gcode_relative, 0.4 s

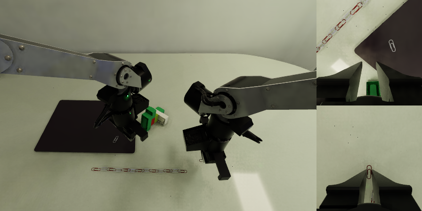R 227 -134 45, -1 0 -100, -100 -8 1, 8. L 298 95 50, 0 0 -100, 68 74 0, 25. Camera 29 3 469, 69 0 -72, 1 -100 1

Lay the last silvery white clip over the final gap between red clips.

T1 G91 G1 X-7.1 Y5.0 Z-4.9 A-0.1 B0.1 C-2.7 S3.0
T2 G91 G1 X7.1 Y10.0 Z-4.3 A-0.2 B0.1 C4.5 S27.7
